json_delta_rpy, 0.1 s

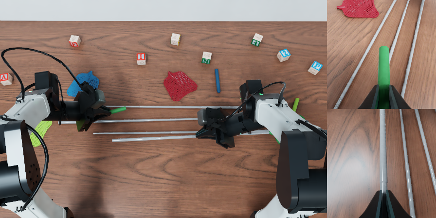R 273 -108 97, -6 81 -59, 100 4 -6, 7. L 345 174 97, 22 -79 -58, -94 -33 9, 12. Camera 3 -16 893, 41 2 -91, 1 -100 -2

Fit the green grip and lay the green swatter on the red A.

{"right": {"position": {"x": 1.5, "y": -3.5, "z": 0.3}, "rotation": {"roll": -0.1, "pitch": -0.4, "yaw": 0.0}, "grip": 0.01}, "left": {"position": {"x": -0.3, "y": -0.1, "z": 0.5}, "rotation": {"roll": 0.0, "pitch": -0.6, "yaw": -1.0}, "grip": 0.08}}
